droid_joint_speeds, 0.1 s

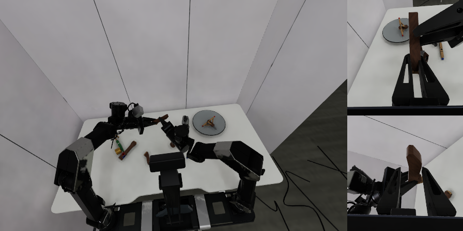R joints 55 105 -61 -43 -25 70, 338 18 257, 88 48 -1, 15 -29 -94, 35. L joints -23 103 -83 9 -52 32, 345 55 246, 20 -93 -31, -98 -17 -11, 13. Camera -122 -13 809, 66 -4 -75, -10 -99 -3

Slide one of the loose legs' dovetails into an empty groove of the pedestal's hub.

[-0.05, 0.07, -0.16, 0.09, 0.06, 0.00, 0.64, 0.00, 0.00, 0.00, 0.00, 0.00, 0.00, 1.00]
